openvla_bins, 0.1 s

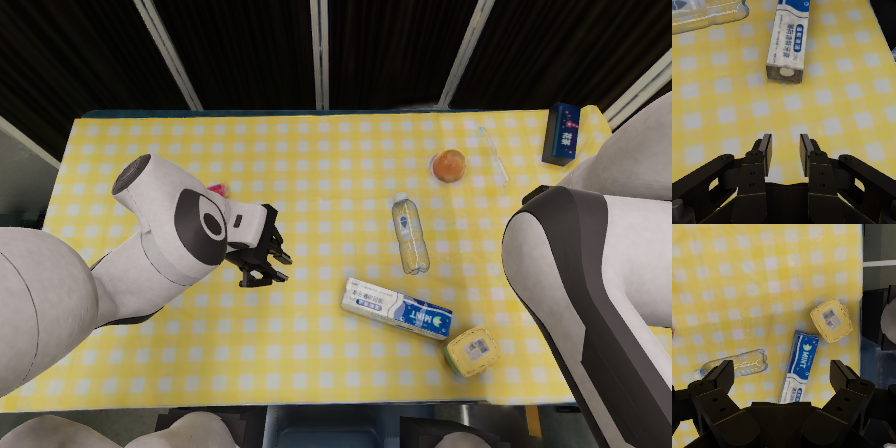R 270 49 568, -2 38 92, -10 92 -38, 85. L -105 83 746, 48 45 75, -19 89 -41, 26. Camera 843, 0 -38 -93

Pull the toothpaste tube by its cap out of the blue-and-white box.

128 128 128 128 128 128 255 134 132 138 127 136 127 79
